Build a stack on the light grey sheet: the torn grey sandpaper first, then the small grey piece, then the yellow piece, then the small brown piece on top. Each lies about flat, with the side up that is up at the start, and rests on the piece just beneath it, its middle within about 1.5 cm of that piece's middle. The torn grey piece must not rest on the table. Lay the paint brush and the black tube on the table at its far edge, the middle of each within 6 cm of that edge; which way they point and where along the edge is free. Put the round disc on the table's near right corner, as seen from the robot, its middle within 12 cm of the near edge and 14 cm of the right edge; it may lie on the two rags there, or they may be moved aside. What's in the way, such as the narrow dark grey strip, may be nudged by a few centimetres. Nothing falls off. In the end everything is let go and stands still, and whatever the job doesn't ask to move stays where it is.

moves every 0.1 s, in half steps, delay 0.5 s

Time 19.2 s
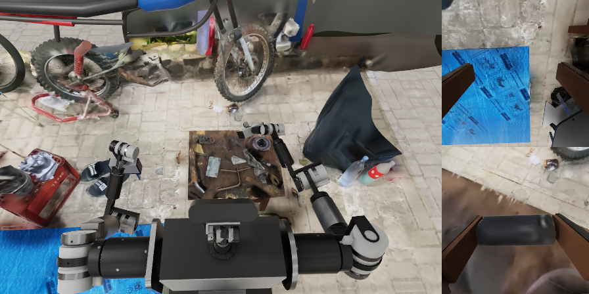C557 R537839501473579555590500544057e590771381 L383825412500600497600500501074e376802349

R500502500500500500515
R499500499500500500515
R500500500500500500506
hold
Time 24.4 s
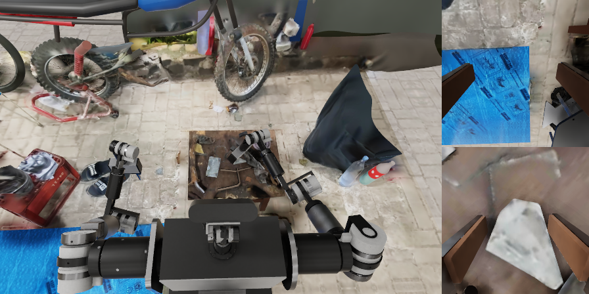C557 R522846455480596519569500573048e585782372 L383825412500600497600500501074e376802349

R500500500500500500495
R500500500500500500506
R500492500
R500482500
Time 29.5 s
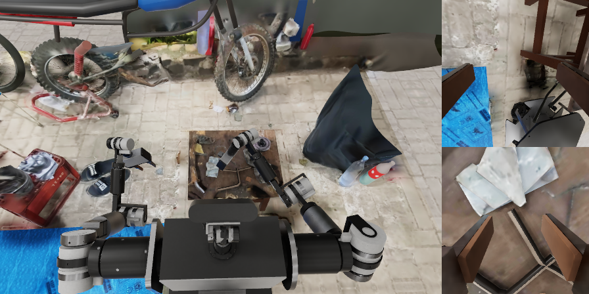C557 R511829434478597514554500584041e582786367 L407829436542590512589457511074e388800353

R549530482500490500500 L585512582511486454500e509484519
R523534492499492499500 L582510579510488455500e500474530
R509520495 L567508566508490462500
R503506497 L559508557507490466500
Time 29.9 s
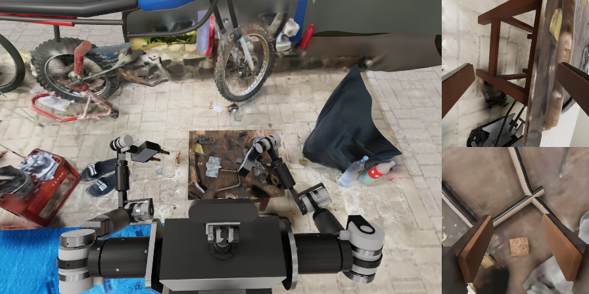C557 R534831425477597510540500592041e600796362 L426831455569568526567427514074e395797356

L543504542505492476500
L529500528505496485500
L514500515503498492500
L501498504
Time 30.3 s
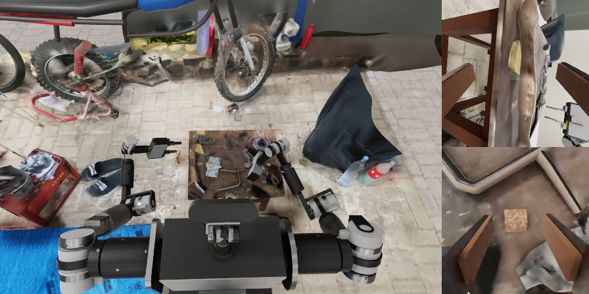C557 R541836422477597508535500594041e607799359 L443834472584539538537408512074e396791362

hold
hold
L514500503
L528500507500498500500
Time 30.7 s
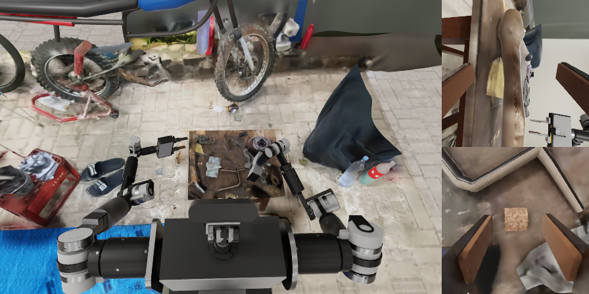C557 R541836422477597508535500594041e608799359 L450835478587526542524403510074e396784369

L532498508500496500500
L532500508500496500500
L521506505500496500500
L510510502
L503508500
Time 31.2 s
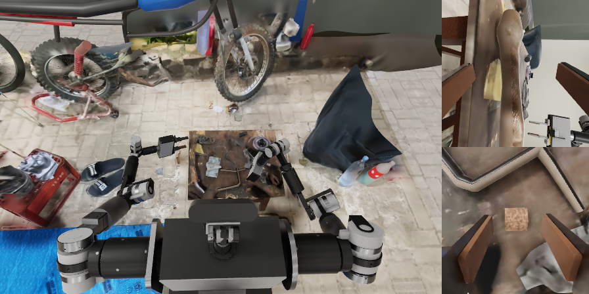C557 R541836422477597508534500594041e608799359 L453834479586526543524403510074e397783369

hold
Le499508493
Le499510493
hold
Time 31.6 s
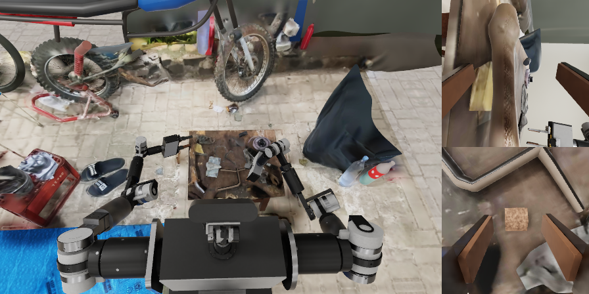C557 R541836422477597508534500594041e608799359 L457836481585526546524403511074e400783369

hold
hold
L509500497
L517498495
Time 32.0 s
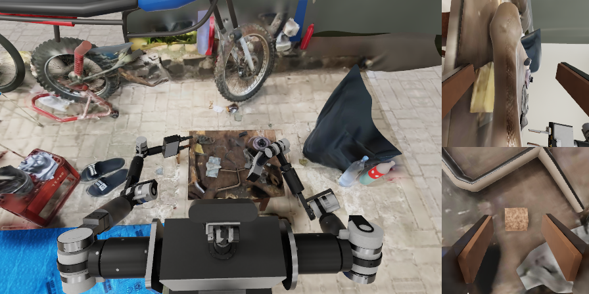C557 R541836422477597508534500594041e608799359 L457836481585526546523403511074e399783369

L521500494
L521500494500502500500
L521500494
L523500495
L523500495500502500500e499500501
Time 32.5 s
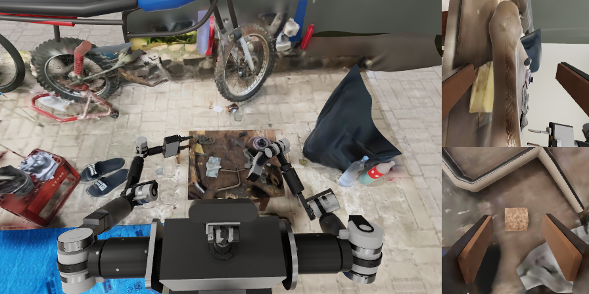C557 R541836422477597508534500594041e608799359 L459836480585526546524403511074e400784368

L521500494e493498504
L519502494500502497500
L519500494503500494500e504502499
L517498495503498494500
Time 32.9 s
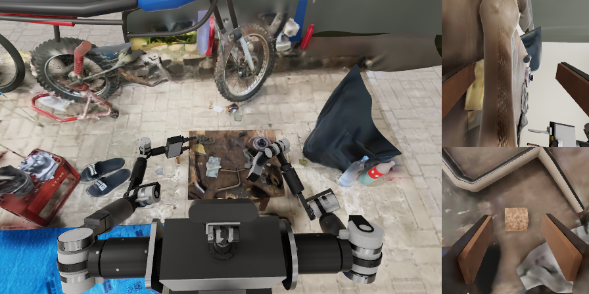C557 R541836422477597508534500594041e608799359 L464836479585526545524403511074e403785367

L519500494503500494500
L495498491
L468494489
L443496483e474542464
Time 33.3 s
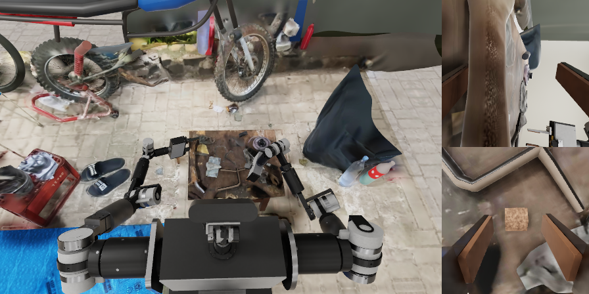C557 R541836422477597508534500594041e608799359 L468836478586524544522403509074e403786367

L427496478e463544461
L434486477498498518500
L445472483499498534500
L472460488500500544500
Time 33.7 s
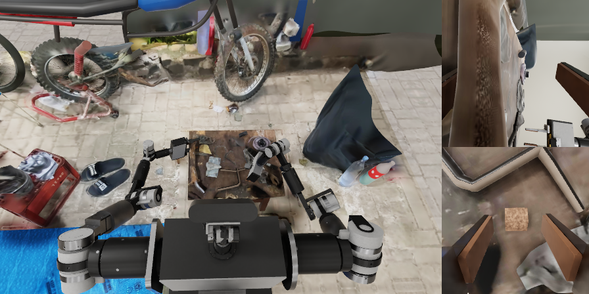C557 R541836422477597508534500594041e608799359 L467835476587521545519402508074e403789363

L490450498498498548500
L518456502501500548500e500494511
L537464504500500550500e502482526
L545480504498500551500
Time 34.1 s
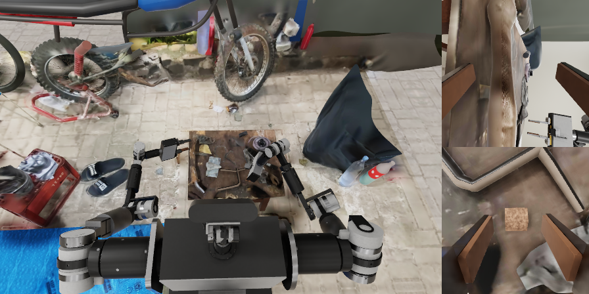C557 R541836422477597508534500594041e608799359 L453831472583533545532406509074e399797356

L552488509501500548500
L555494509500500550500
L556496507498500548500e525444553
L556496507498500548500e522434559
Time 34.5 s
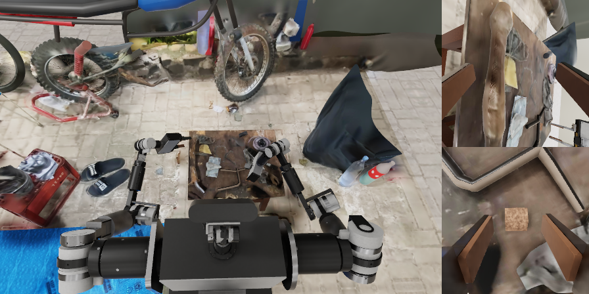C557 R541836422477597508534500594041e608799359 L455823472564562545565425512074e402796357

L549502509500500552500
L548510507500500550500
L545520507498500548500e577400541
L527536505500500533500e550422530
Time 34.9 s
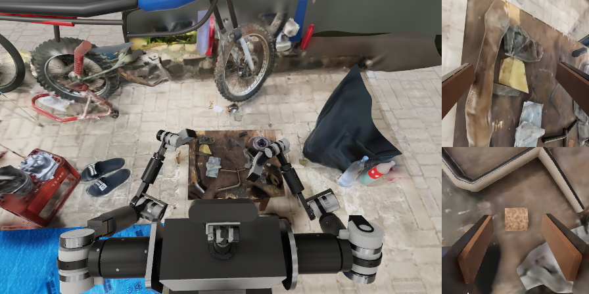C557 R541836422477597508534500594041e608799359 L467822473536582544588454513074e411786365

L506550503501500521500
L500550500498500510500
L500536500
L499518499
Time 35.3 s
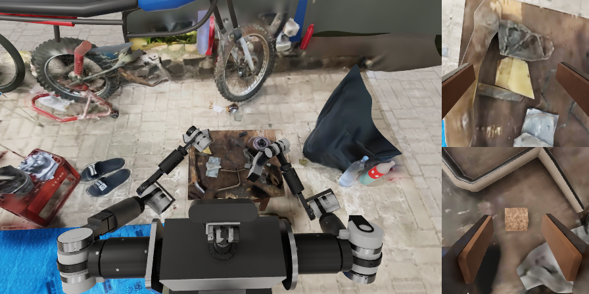C557 R541836422477597508534500594041e608799359 L476826474502590543599491514074e422771374

L501504499
hold
hold
hold
